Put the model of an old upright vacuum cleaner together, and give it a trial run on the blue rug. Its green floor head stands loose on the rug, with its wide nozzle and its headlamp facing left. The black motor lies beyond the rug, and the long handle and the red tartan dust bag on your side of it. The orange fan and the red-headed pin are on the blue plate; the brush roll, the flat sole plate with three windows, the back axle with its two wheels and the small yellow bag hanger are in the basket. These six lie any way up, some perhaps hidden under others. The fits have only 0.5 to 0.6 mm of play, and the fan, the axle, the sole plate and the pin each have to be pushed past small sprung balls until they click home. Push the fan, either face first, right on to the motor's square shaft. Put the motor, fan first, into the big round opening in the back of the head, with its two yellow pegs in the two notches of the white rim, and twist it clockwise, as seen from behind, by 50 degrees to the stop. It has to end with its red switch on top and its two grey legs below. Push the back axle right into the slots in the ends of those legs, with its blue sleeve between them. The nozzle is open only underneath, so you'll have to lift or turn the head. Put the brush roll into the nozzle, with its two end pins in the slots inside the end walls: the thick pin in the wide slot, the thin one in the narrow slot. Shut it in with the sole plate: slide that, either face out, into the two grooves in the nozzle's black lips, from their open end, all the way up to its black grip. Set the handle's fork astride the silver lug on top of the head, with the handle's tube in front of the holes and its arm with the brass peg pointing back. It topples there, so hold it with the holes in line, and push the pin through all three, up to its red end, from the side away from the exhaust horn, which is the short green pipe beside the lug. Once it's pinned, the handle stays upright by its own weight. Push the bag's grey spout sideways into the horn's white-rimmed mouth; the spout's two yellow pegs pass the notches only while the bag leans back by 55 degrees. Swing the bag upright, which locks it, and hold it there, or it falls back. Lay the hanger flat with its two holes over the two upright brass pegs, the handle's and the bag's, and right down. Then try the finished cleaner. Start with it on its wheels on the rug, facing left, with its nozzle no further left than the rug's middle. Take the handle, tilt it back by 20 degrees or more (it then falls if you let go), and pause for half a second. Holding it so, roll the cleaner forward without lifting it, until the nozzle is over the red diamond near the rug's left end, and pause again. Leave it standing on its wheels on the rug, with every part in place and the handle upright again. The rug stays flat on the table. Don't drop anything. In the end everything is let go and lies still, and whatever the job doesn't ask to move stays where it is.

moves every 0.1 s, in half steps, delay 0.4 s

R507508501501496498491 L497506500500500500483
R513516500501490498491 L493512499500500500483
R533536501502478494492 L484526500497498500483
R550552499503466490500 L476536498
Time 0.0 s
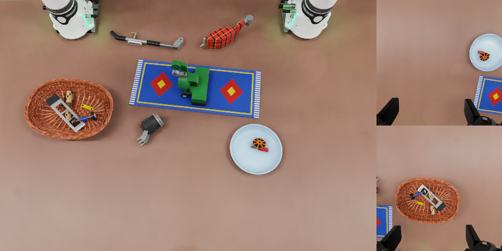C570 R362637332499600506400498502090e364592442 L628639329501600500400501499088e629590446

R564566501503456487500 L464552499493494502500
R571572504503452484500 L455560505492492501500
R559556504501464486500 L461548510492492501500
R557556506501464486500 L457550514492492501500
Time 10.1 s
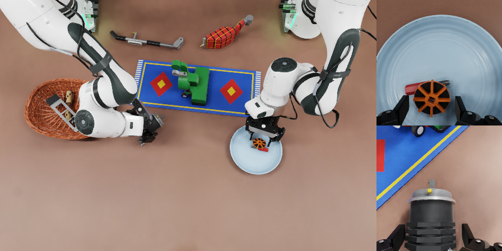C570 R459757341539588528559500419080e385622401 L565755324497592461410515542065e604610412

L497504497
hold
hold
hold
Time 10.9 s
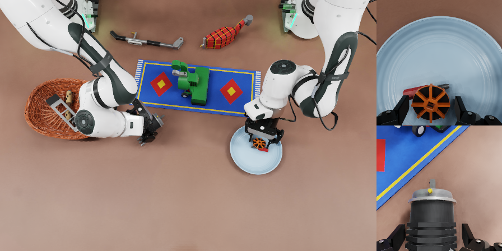C570 R458757341539588528559500419080e385622401 L564756323497592461411515544065e603612411

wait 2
R500498500500502500460 L502498501500500500460
R500498500500502500460 L502498501500500500460
R500498500502502501460 L502498501500500500460
R499498502502502501460 L502498501500500500460
R499498502502500501460 L500498503502500501460
R499498502500500500460 L500498503502500501460
hold
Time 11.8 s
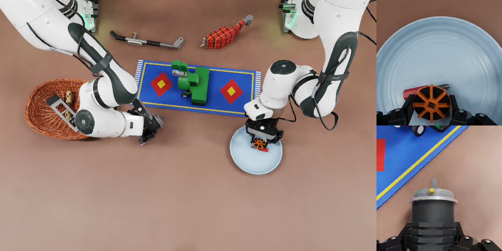C570 R458757341539588528559500419061e385622401 L564756322497592461411515544050e603612410

hold
hold
hold
L502498504
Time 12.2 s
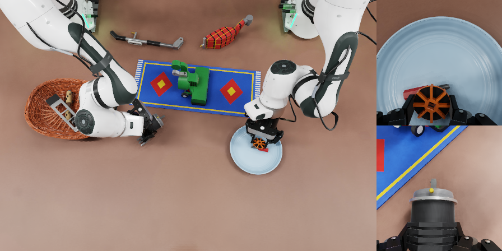C570 R458757341539588528558500419061e385622401 L564756322497592461411515544050e603612410

L502498504
L502498504
L502498504
R500474500 L502476504
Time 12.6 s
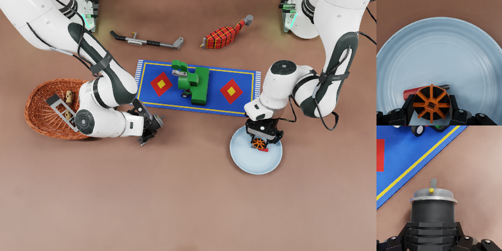C570 R458757341539588528558500419061e385622401 L564756322496592461411515544050e603612410

R500452500 L502452504
R501406498 L505408504
R500368500 L512372504
R499388502 L515394507
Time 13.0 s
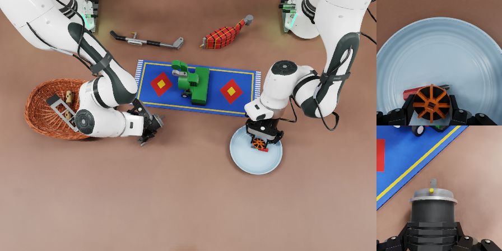C570 R458757341539588528558500419061e385622402 L564756322496592461411514544050e604611411

R496424505 L517430511
R495466506 L514474514
R498496506 L507504513
R500506503 L504514508
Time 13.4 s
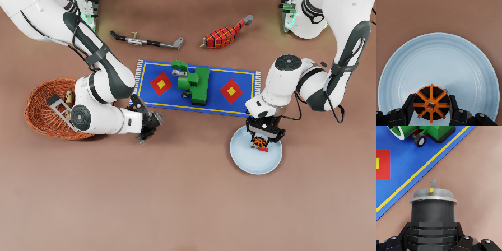C570 R459746340539588527558500419061e384617405 L562744321494592462411513544050e609606414

R501502498 L502512504
R505500494 L500508497
R505498494 L498506496
R508498496 L497504495
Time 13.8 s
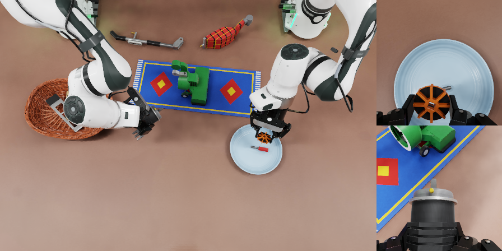C570 R458739341538588527558500419061e383613410 L564737323495592461411514544050e613602420

R508500496 L497504495
R508500494 L495502493
R505502494 L495502493
R504502495 L495500493
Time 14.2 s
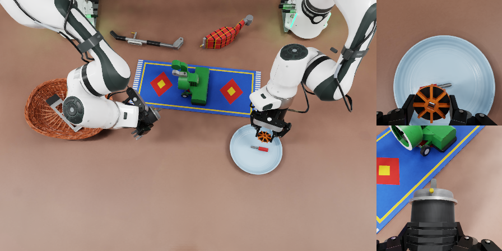C570 R457739342538588527558500419061e382613409 L565738323496592462411515544050e613602420

L495500493
L497498495
L498500496
hold
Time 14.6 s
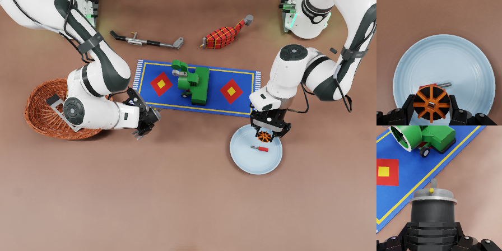C570 R458739341539588528558500419061e382613409 L565738323496592462411514544050e613602420

hold
hold
hold
R502494501503500497490 L491488505499500502490
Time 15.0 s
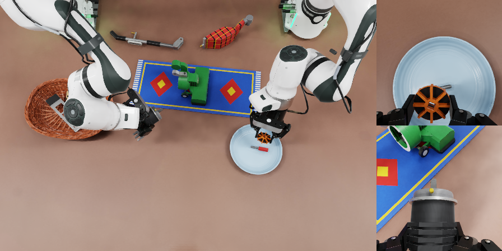C570 R458739341539588528558500419061e382614408 L564738323496592462411514544050e612602420

R506490502504502495490 L480478509500502503490
R513482503506504489490 L462458518502506507490
R520476504507506485490 L449440525504510511490
R525474505510508482490 L456432526504512511490
R529468506511510478490 L462422528502512510490
R532464505512510476490 L468420530502512510490
R535460505513510475490 L464420535502512510490
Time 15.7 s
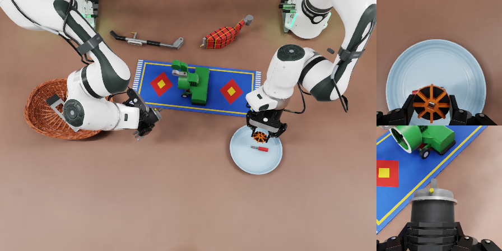C570 R459738341540587529558501419061e382614408 L559737324493593463411511545050e612602420

R529468503509508479490 L482440532502510507490
R530468504511508478490 L483440533502510507490
R535468505512508476490 L479438535501512508490
R537464505513510475490 L471432536502514510490
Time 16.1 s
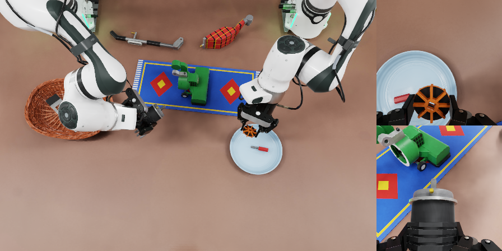C570 R462734342548582532555501416061e380613408 L548727326484593466413503549050e614599424

R530472501509508479490 L486446530501510506490
R530472501511508478490 L484442529499510504490
R534470502512508476490 L480436528499510507490
R539466503514510473490 L469428529501512508490
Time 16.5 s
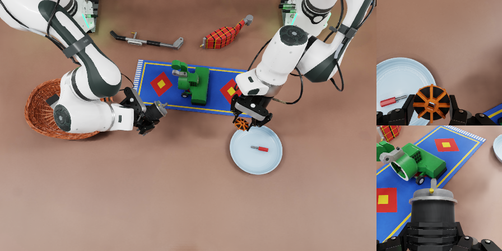C570 R465730343555576534552501415061e378613408 L540719330476592469416496554050e615597428

R531474500511508478490 L484442520501510506490
R531472500511510478490 L480438518499510504490
R534470499512510476490 L476436517499510507490
R538464500514510473490 L465428521500512510490
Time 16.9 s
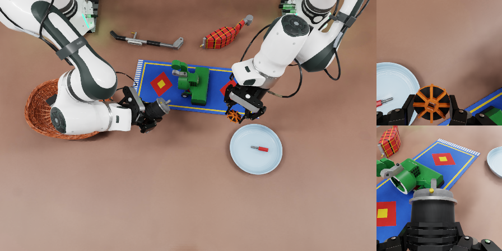C570 R469725344562569536550501413061e376613407 L533711335470591473419490557050e615595433

R531472500511508478490 L479442514499508507490
R531472497512508476490 L477440515499508507490
R533470498513510475490 L475438515499510507490
R537464499514510473490 L464430519500512510490
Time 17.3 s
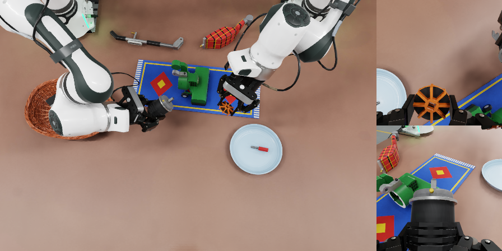C570 R472721345569562538547502412061e375614406 L525703338464590476422485561050e615594437

R530474498511508478490 L477442512499510507490
R531472497511508478490 L475440515498508509490
R534468499513510477490 L470438517500510510490
R537464499516512474490 L461430520500510513490
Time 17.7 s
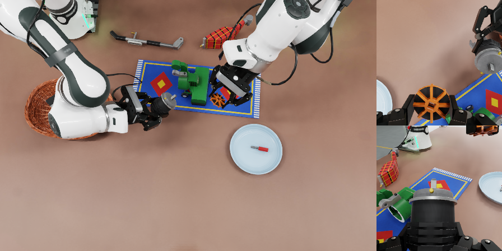C570 R476717345575553539545503411061e374615405 L518695342457588479426479564050e614593440

R530472498512510479490 L475444515498508509490
R531470497513510477490 L470452512496508507490
R534468497515510476490 L468462510498508506490
R535466498514510473490 L466466511499508507490
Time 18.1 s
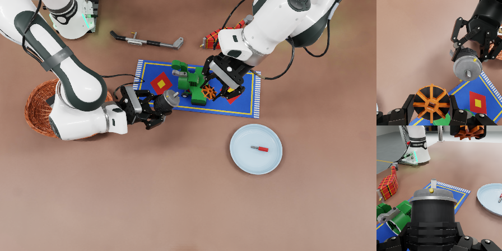C570 R479713346580544540543505410061e372616404 L511687345451586483431474567050e614592442

R528476497511508478490 L475474505498506506490
R525478495511508480490 L481494498499504504490
R523480493510508482490 L488510490
R523480493510508482490 L487520487
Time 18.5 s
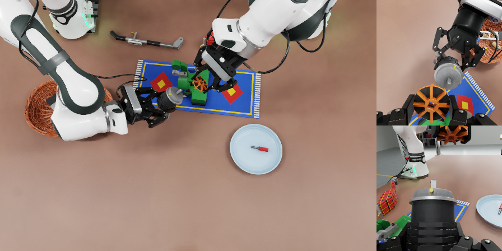C570 R483708347585535541541507409061e371617403 L504680348447583485434470569050e614592443

R521482494508508484490 L487522481
R519484495509508486490 L485520480
R518486494509508486490 L486516479493500502490
R518486494509508486490 L488514477493500502490
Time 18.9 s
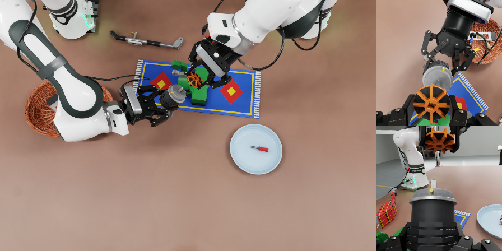C570 R486705347587527541540509409061e370618402 L500679350445583487436469570050e613592443

R518486494507508485490 L491514477492500501490
R515488494506506487490 L493510477493500499490
R512492494503506490490 L498506477493500499490
R511494493504506493490 L501504477493500499490
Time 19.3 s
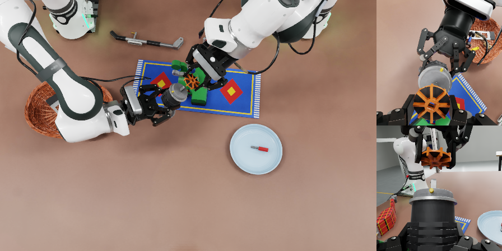C570 R487703348589522541539510409061e370619401 L498682350444582489437467570050e613593440

R511496493504506493490 L503502477493500499490
R511496493504506493490 L503500477493500499490
R511496493504506493490 L505500478491500498490
R507500495502506494490 L504500483493500499490
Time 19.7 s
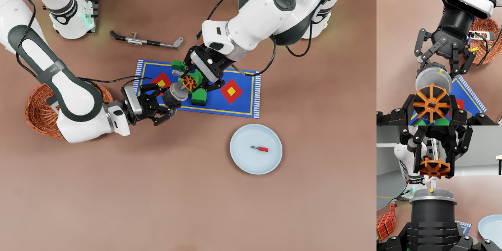C570 R488702348589519541540510409061e370620400 L497683350444582489437466570050e612594438

R505502497 L504502488
L504502493
L504502495
L505500497
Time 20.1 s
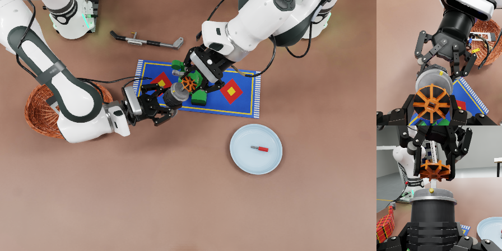C570 R489701347590517540538510408061e370620400 L496683349444582487437468571050e612594438

L504500498
L504498498
hold
hold
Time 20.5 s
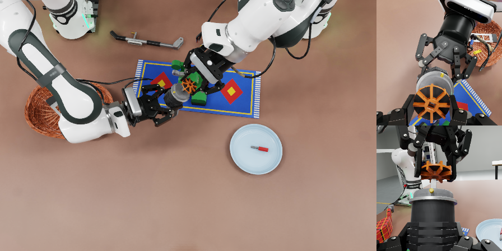C570 R490701347591515539537510408061e370621399 L496683348444582486437469571050e612594437

hold
hold
R497500503
R497500503 L497498503501502496490
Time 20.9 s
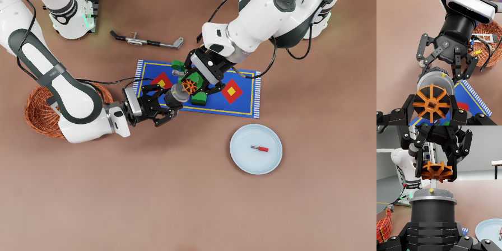C570 R490701347591515538537510408061e370621399 L497683347444582486437469571050e612594437

R497500503 L493498505502502491490
L492498506504500493490
L492498506505498497490
L492502506506498499490
L492504506506498499490
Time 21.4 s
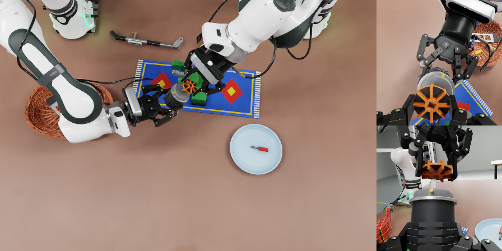C570 R490702347591515538537510408061e370621399 L497683347445582486437470572050e612594437

L494506508506498499490
L494504508506498499490
L492504506
L493502505
